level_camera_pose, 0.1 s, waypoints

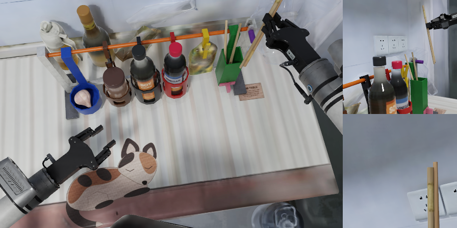R 203 523 374, -37 21 91, 91 29 31, 13. L -156 684 168, 73 13 67, 67 4 -74, 39. Camera 892, 0 95 31, 100 0 0
R551631343463521591591529531013 L461671292573513567567504426039

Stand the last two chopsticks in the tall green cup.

R544634349465506593593505535006 L461671292573513567567504426040
